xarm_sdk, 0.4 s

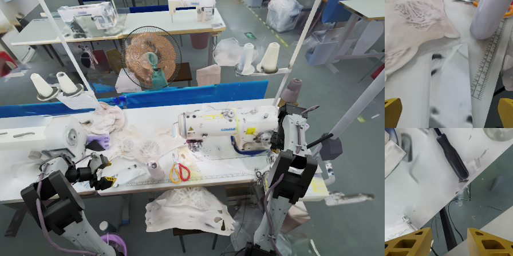R 373 -442 141, -9 -21 -97, -64 -74 22, 31. L 377 322 92, 34 -73 -60, -90 -44 2, 84. Camera -52 -22 871, 64 -4 -77, -8 -100 -2
right.set_servo_cartesian([372.6, -441.7, 140.7, 167.4, -4.1, -39.8])
right.set_gripper_position(277)
left.set_servo_cartesian([376.8, 322.1, 92.4, 177.9, -53.4, -62.3])
left.set_gripper_position(758)

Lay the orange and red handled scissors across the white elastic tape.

right.set_servo_cartesian([375.5, -445.7, 166.4, 168.0, -9.7, -45.8])
right.set_gripper_position(269)
left.set_servo_cartesian([377.0, 322.2, 92.3, 177.9, -53.4, -62.3])
left.set_gripper_position(761)
